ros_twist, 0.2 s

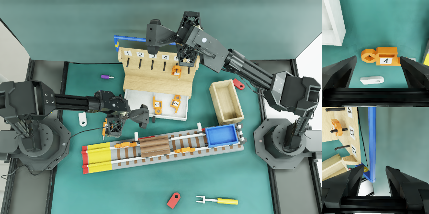R 263 -72 342, 50 -6 -86, 86 -10 51, 34. L 89 210 31, 1 33 -94, -100 3 0, 67. Camera -198 26 1035, 33 -2 -94, -1 -100 1

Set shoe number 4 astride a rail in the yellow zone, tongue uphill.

right_twist: {linear: {x: 0.000, y: 0.000, z: 0.000}, angular: {x: 0.00, y: 0.00, z: 0.00}}
right_gripper: {position: 0.034}
left_twist: {linear: {x: 0.000, y: 0.009, z: -0.023}, angular: {x: 0.00, y: 0.00, z: 0.00}}
left_gripper: {position: 0.069}
